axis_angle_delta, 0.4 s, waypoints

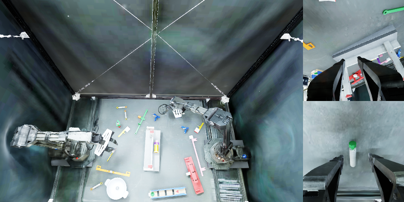R 298 -210 32, 4 -24 -97, 99 13 1, 38. L 7 214 168, 2 -45 -89, 88 -41 22, 18. Camera -219 19 1244, 45 -2 -89, 1 -100 2

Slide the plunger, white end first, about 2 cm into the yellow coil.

right position: -0.2 -0.9 -1.7; rotation: -0.88 0.47 0.05 0.9; gripper: 3.8
left rotation: -0.82 -0.24 -0.52 0.1
